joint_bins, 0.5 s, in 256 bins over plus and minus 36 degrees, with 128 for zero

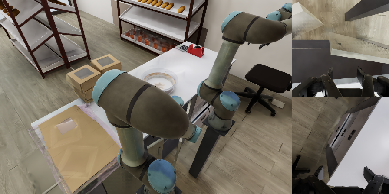R joints -10 -81 85 -95 -72 -39, 113 -891 689, 31 -6 -95, 83 50 24, 88. L joints 8 -94 147 -135 -76 -83, 235 67 391, 23 17 -96, -3 98 17, 57. Camera -142 542 1275, 51 -52 -68, -71 -70 0

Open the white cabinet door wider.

128 128 128 128 128 128 255 129 151 134 99 129 128 0
